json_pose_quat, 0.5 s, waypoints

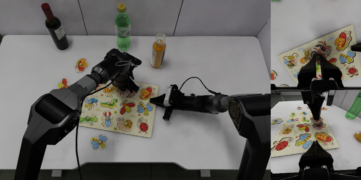R 362 -78 17, 24 85 -46, 96 -27 0, 0. L 407 45 42, 7 -2 -100, -53 -85 -2, 11. Camera 9 -3 847, 44 0 -90, 1 -100 1
{"right": {"position": [0.362, -0.078, 0.017], "rotation": [0.314, -0.681, -0.518, -0.412], "gripper": 0.000}, "left": {"position": [0.407, 0.045, 0.042], "rotation": [0.000, 0.961, -0.274, 0.039], "gripper": 0.011}}

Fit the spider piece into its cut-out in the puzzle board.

{"right": {"position": [0.359, -0.081, 0.010], "rotation": [0.308, -0.688, -0.520, -0.401]}, "left": {"position": [0.406, 0.031, 0.039], "rotation": [0.009, 0.959, -0.281, 0.044], "gripper": 0.000}}
